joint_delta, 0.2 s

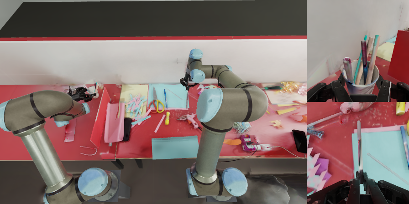R joints 89 -62 92 -119 -90 6, 630 -201 88, -4 1 -100, 11 99 0, 9. L joints 115 -42 106 -191 -150 -129, 623 500 58, 62 -67 -40, -73 -68 0, 67. Camera -86 38 1041, 53 1 -85, 0 -100 -1

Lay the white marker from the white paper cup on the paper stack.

R499505497497500499491 L500500500500500500460
